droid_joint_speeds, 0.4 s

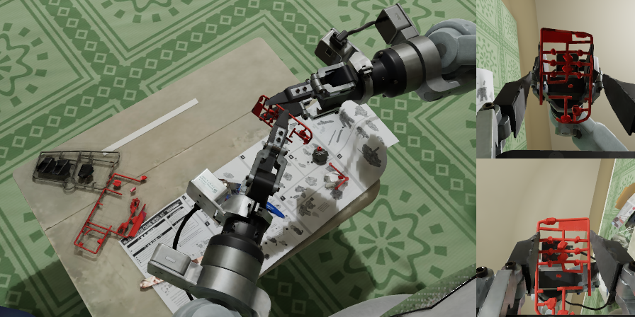R joints -15 28 -52 87 115 -32 -56, 410 -82 229, 15 99 8, 16 5 -99, 45. L joints 33 -40 52 -120 -118 -27 10, 381 -76 226, 65 -76 -3, -13 -15 98, 64. Camera 52 183 950, 39 -23 -89, -51 -86 0

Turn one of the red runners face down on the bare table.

[0.11, -0.06, 0.02, 0.03, 0.04, -0.03, 0.38, 1.00, 0.13, 0.40, -0.02, -0.10, -0.12, 0.07, 0.37, 0.31]
